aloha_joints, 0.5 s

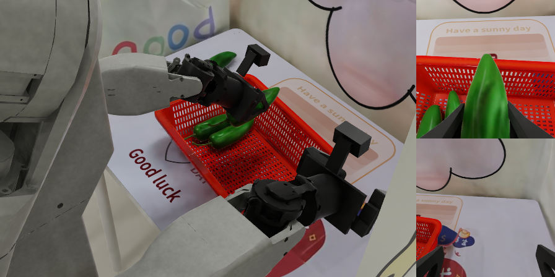R joints 32 -4 -3 125 -4 -26 0, 439 -257 269, 92 -2 -38, -1 -100 2, 89. L joints 0 18 -33 -100 36 34 -35, 552 61 156, 77 -8 -64, -10 -100 0, 39. Torso joints -157. Base. Head 0 61. Camera -74 -506 870, 47 54 -70, 76 -65 0
[-0.003, 0.306, -0.577, -1.739, 0.624, 0.588, -0.613, 0.43, 0.555, -0.067, -0.061, 2.185, -0.062, -0.454, 0.000, 0.99, -0.157, 0.000, 0.000, 0.000, 0.000, 1.073]

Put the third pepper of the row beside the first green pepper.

[-0.082, 0.409, -0.474, -1.798, 0.665, 0.557, -0.575, 0.37, 0.555, -0.067, -0.061, 2.185, -0.062, -0.454, 0.000, 0.99, -0.157, 0.000, 0.000, 0.000, 0.000, 1.072]
